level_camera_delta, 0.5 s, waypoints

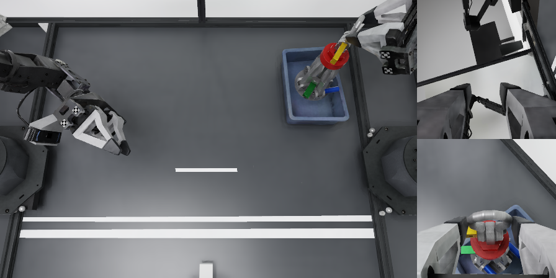R 246 415 317, -63 63 45, 59 1 81, 39. L -168 521 137, 68 2 -73, 21 95 22, 26. Camera 704, -1 96 29, 100 1 0

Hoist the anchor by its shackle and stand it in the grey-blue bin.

R505496504500500502461 L500500500500500500499
